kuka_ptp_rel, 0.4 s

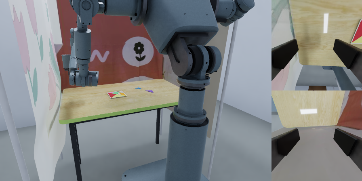R joints 98 108 71 118 -117 -29 30, 397 -379 322, 32 0 -95, 95 1 32, 88. L joints -150 -87 102 -113 -7 130 -17, 455 426 151, 1 1 -100, 5 -100 -1, 88. Camera -698 445 448, 88 -34 -32, -36 -93 0

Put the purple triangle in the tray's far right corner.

R: PTP_REL {A1 -3.43, A2 -0.43, A3 2.06, A4 -2.39, A5 3.75, A6 2.23, A7 0.46}
L: PTP_REL {A1 0.01, A2 0.12, A3 0.01, A4 -0.11, A5 -0.01, A6 0.00, A7 0.00}
